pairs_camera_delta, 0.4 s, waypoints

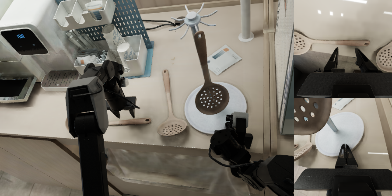R 260 90 919, 9 -48 88, 99 10 -5, 0. L -75 62 1021, 19 57 80, 97 -2 -22, 47. Camera 871, -29 -54 -79

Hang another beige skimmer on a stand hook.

R: position x=+16 y=+20 z=+13 rotation rx=-3.4 ry=+2.6 rz=-0.5 | L: position x=+4 y=+1 z=-1 rotation rx=+8.3 ry=+23.9 rz=+38.4 grip=+1
